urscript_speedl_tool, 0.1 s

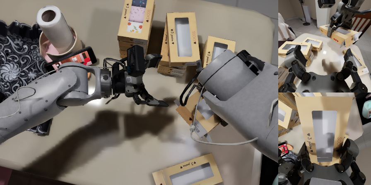R 203 653 139, 17 98 8, 64 -5 -76, 109. L 74 641 194, 99 11 8, 8 -8 -99, 121. Camera 884, 0 97 25, 100 0 0

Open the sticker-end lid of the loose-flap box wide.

speedl(in_tool([0.000, 0.000, 0.000, 0.00, 0.00, 0.00]), a=5) # right
rq_move(33) # right
speedl(in_tool([-0.008, -0.009, 0.017, 0.00, 0.00, 0.00]), a=5) # left
rq_move(1) # left
